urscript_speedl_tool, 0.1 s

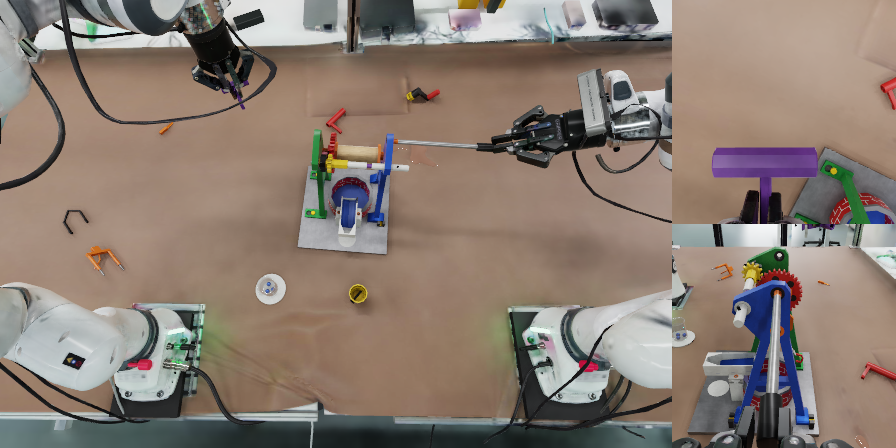R 325 609 385, -87 48 9, 9 -2 100, 16. L -237 598 521, 5 100 -2, 93 -3 37, 7. Camera 930, -3 94 33, 100 3 0

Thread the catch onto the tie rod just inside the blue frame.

speedl(in_tool([0.000, 0.000, 0.000, 0.00, 0.00, 0.00]), a=5) # right
rq_move(254) # right
speedl(in_tool([-0.104, 0.090, -0.043, 0.01, 0.00, 0.19]), a=5) # left
rq_move(255) # left
